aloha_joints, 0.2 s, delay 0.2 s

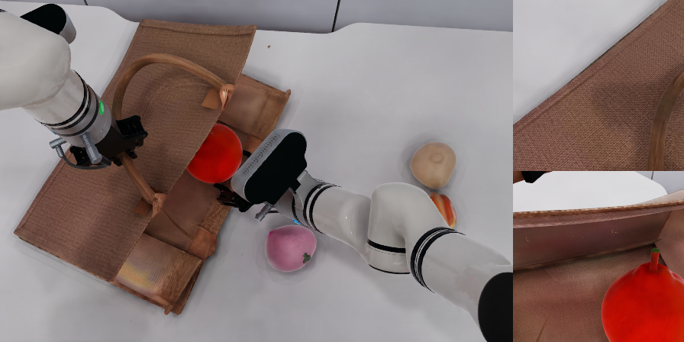R joints 80 117 -25 34 -100 -12 43, 447 78 39, 40 56 -73, 82 -57 1, 55. L joints -83 -69 3 -60 -130 48 129, 425 216 159, 9 -8 -99, 49 -86 12, 13. Camera 162 31 937, 31 2 -95, 7 -100 0
[-1.440, -1.212, 0.055, -1.051, -2.267, 0.846, 2.249, 0.24, 1.390, 2.034, -0.434, 0.595, -1.738, -0.208, 0.756, 1.00]

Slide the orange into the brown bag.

[-1.440, -1.212, 0.055, -1.051, -2.267, 0.846, 2.249, 0.00, 1.263, 2.043, -0.058, 0.606, -1.742, -0.050, 0.436, 1.00]
